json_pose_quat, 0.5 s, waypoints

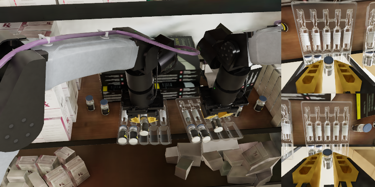R 304 -222 87, 16 -3 -99, 4 -100 4, 20. L 316 -36 71, 7 -8 -99, -9 -99 8, 20. Camera -86 6 569, 70 -6 -71, -8 -100 0
{"right": {"position": [0.304, -0.222, 0.087], "rotation": [0.019, 0.996, 0.019, 0.082], "gripper": 0.020}, "left": {"position": [0.316, -0.036, 0.071], "rotation": [0.039, 0.997, -0.046, 0.037], "gripper": 0.020}}

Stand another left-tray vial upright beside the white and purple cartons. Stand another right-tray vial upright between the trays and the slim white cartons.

{"right": {"position": [0.314, -0.233, 0.096], "rotation": [0.020, 0.992, 0.027, 0.124], "gripper": 0.008}, "left": {"position": [0.320, -0.038, 0.093], "rotation": [0.040, 0.994, -0.027, 0.096], "gripper": 0.009}}
